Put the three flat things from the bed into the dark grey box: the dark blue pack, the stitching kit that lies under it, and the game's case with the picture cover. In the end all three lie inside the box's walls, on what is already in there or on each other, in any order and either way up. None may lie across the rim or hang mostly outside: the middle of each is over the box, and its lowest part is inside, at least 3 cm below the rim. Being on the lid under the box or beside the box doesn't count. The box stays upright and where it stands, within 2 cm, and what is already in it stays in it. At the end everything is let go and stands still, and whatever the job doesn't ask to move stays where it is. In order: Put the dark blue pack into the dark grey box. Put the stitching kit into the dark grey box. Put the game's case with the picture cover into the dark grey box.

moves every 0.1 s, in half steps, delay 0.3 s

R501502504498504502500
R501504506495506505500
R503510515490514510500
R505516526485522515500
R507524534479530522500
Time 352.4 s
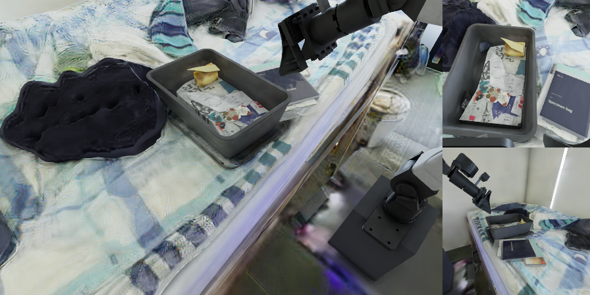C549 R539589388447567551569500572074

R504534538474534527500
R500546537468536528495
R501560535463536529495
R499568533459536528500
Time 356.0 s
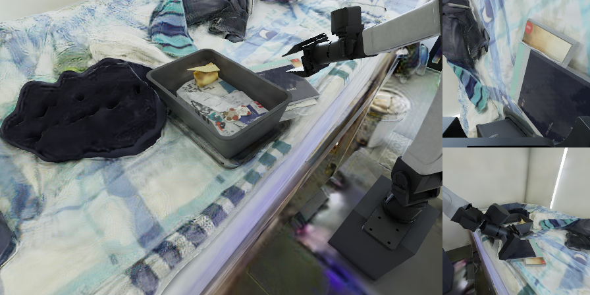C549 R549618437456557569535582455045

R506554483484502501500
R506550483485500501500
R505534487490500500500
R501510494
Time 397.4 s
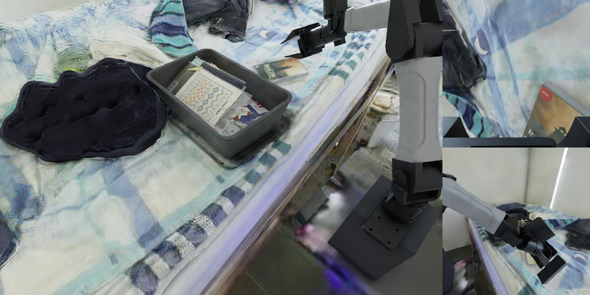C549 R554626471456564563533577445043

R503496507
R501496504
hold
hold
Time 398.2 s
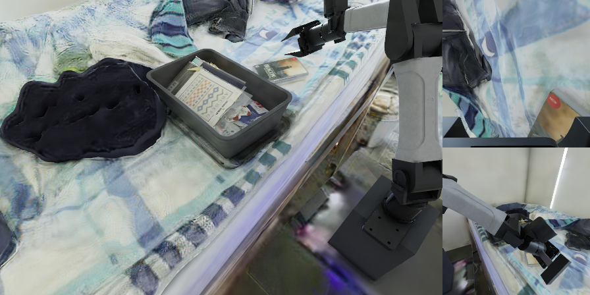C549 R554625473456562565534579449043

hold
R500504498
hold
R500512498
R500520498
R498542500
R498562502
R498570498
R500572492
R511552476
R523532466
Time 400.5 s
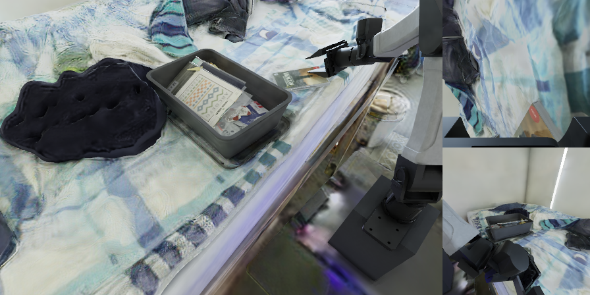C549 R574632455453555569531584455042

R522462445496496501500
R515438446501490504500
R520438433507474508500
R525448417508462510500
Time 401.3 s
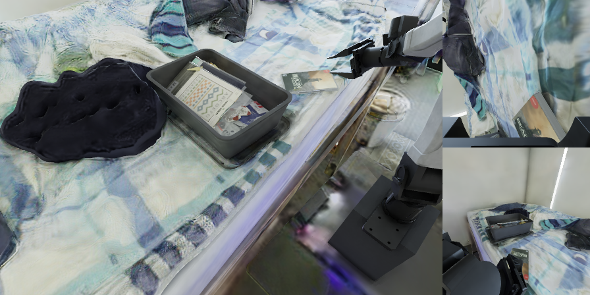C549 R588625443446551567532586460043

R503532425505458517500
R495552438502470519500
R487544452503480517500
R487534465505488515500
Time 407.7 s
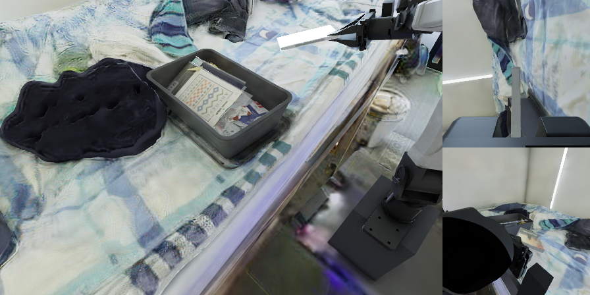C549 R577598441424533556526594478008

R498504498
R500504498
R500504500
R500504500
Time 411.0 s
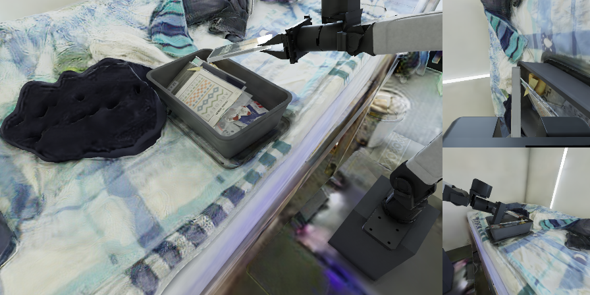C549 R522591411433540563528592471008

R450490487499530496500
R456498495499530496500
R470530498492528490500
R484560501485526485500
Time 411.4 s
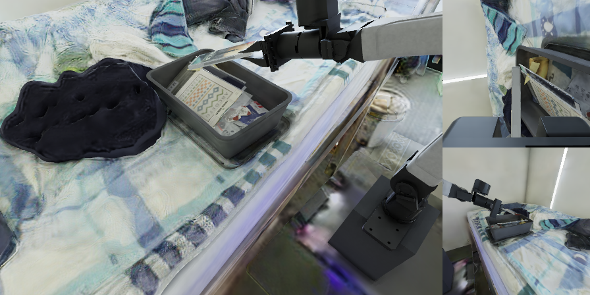C549 R510590403437542565528591469008

R505586505480522479500
R517598506478518477500
R525596507478516477500
R526594503476514477500
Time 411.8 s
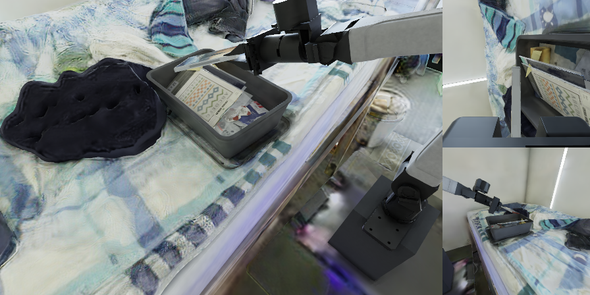C549 R502592399442546567529589464008

R526592503477512475500
R524588501475510474500
R530606494470508469500
R535622487467506464500
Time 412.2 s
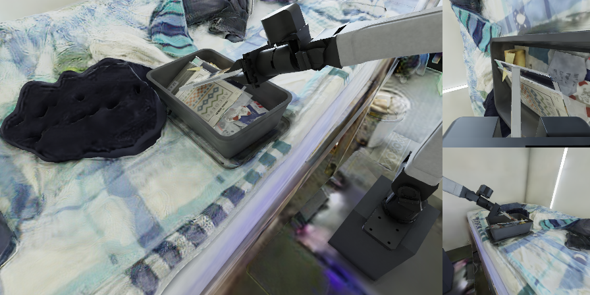C549 R503602398448557564534582455008

R544634483463506460500
R553646480462504455500
R557640479465506454500
R564638479469506455500
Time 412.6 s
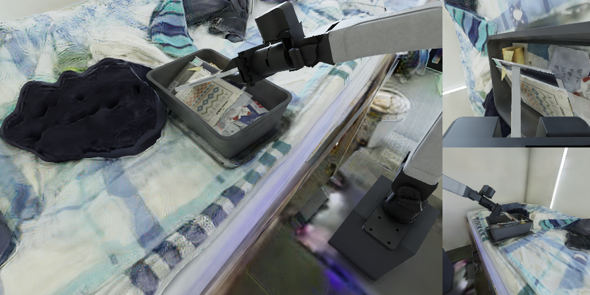C549 R500602399448559561533581450008

R568636477471506453500
R568636475471506453500
R568636477471506453500
R568634477471506453500
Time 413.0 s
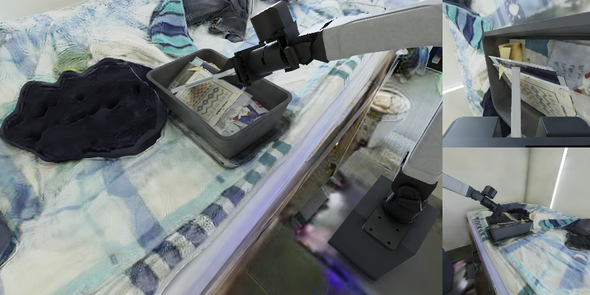C549 R499603400447561559533579448008

R568626477474506456500
R567620473473504455506
R568620469471504455500
R566622469471504455515
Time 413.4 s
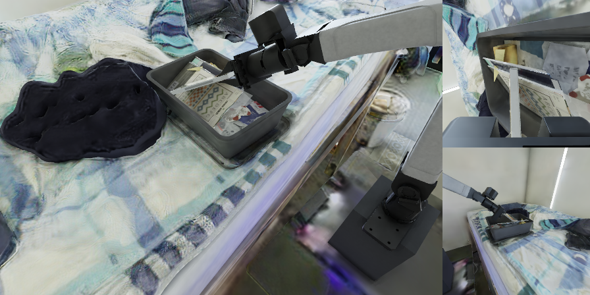C549 R499607400449563558534577446010

R568624469469504455515
R563604470470504459527
R532532482484500480514
R517498487486500487517
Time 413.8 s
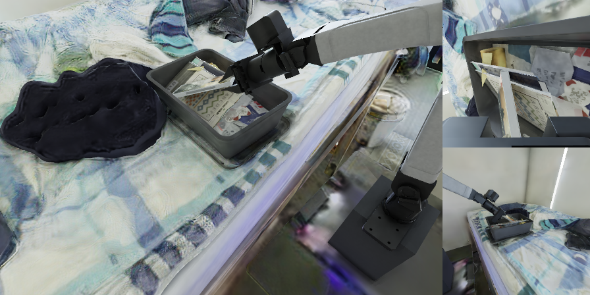C549 R502616399456572553541569440024

R499478494489498492500
R495476495489498494508
R496480491489498496500
R493464492494498501500
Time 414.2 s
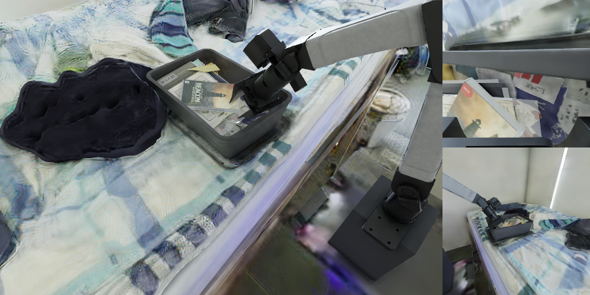C549 R510628395470586543550552431048

R491450494
R486416499506498511500
R485386501511498515500
R486354509522500523496
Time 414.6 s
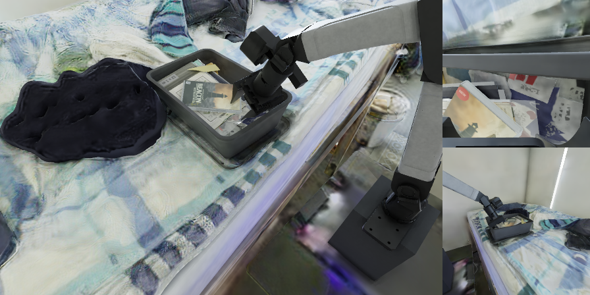C549 R512628394476589538553545428052

R488322518532502531500
R481332523534502534493
R474358527532502533500
R484354527536502534500
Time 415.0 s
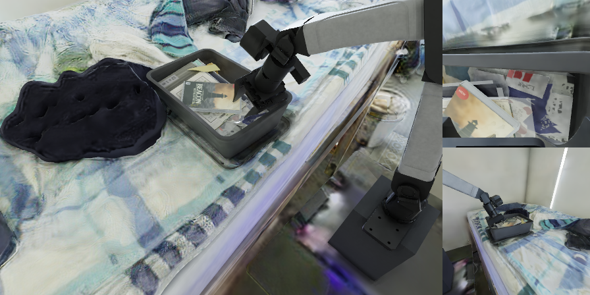C549 R513624393479591536555541427048

R499340524541504537500
R497346522540502535500
R499354514538502534500
R498378510533500529500
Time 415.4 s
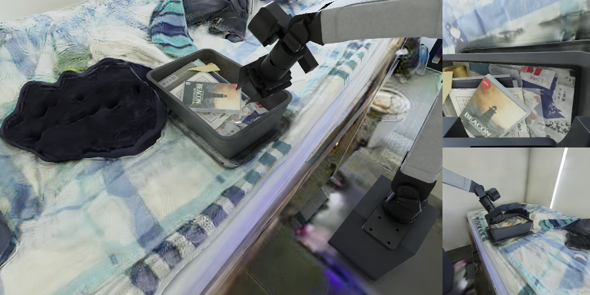C549 R514614394474587542551549430043

R494404509528498524500
R489414512524498523500
R485418513524498523500
R483420513522498523500
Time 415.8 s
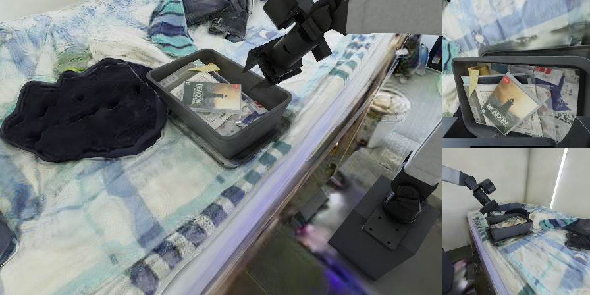C549 R517603394469581550547558434043

R481420510522498523500
R481420510524498523500
R481424512522498523500
R481438510519498518500
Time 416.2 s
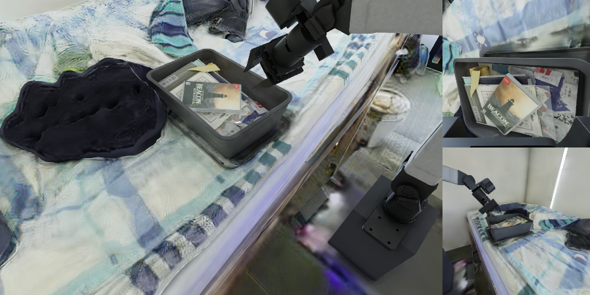C549 R518602394469581550547559434043

R484464509512500513500
R488486508505500505500
R493496505
R498500502
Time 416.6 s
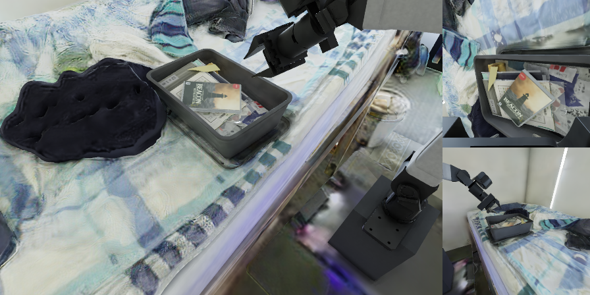C549 R517594395463574556542568439043

R498502502
hold
hold
hold
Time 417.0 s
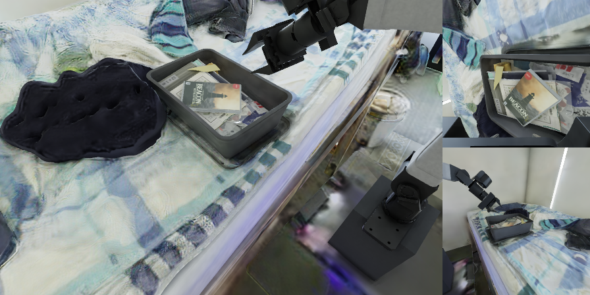C549 R516592396461572558540570441043

hold
hold
hold
hold
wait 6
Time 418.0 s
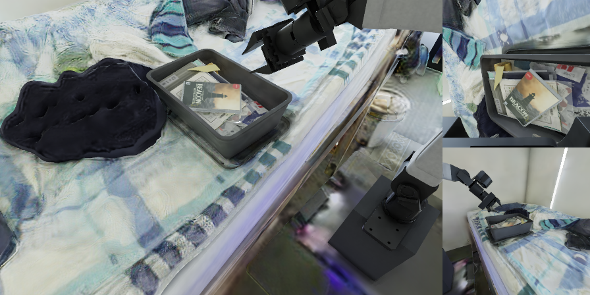C549 R516592396461572558540570441043

done
